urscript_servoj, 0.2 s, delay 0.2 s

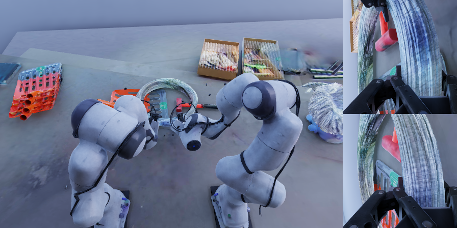R joints -33 30 58 -150 -152 127 54, 476 -73 62, 83 15 -54, -53 -12 -84, 52. L joints -78 21 49 -150 -155 134 52, 464 50 72, 63 -56 -54, -53 20 -82, 51. Camera -188 -17 1093, 56 -1 -83, -4 -100 -2
servoj([-0.5745, 0.5232, 1.0043, -2.6188, -2.6583, 2.2239, 0.9354]) # right
rq_move(105) # right
servoj([-1.3590, 0.3626, 0.8541, -2.6109, -2.7077, 2.3426, 0.9039]) # left
rq_move(109) # left

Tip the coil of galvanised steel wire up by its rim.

servoj([-0.5939, 0.4914, 1.0293, -2.6102, -2.6536, 2.2340, 0.9457]) # right
rq_move(215) # right
servoj([-1.3714, 0.3391, 0.8775, -2.6017, -2.7083, 2.3344, 0.9296]) # left
rq_move(225) # left
